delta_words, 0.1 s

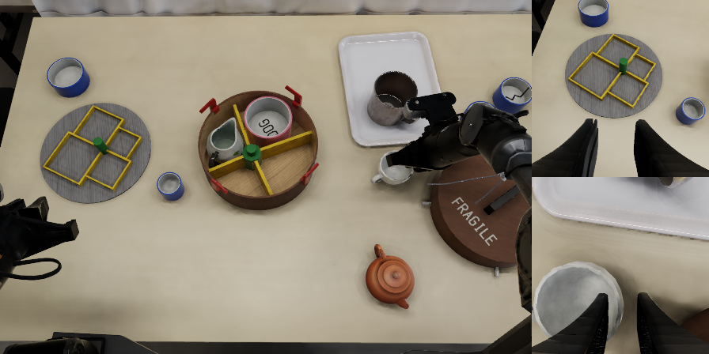R 264 790 353, -15 96 23, 97 9 23, 21. L -331 605 201, -8 68 73, 100 1 9, 27. Camera 849, -1 93 37, 100 1 0

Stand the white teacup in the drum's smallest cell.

R left 3 down 7 near 1 ccw 1 close 1 L right 0 tipaway 0 open 1
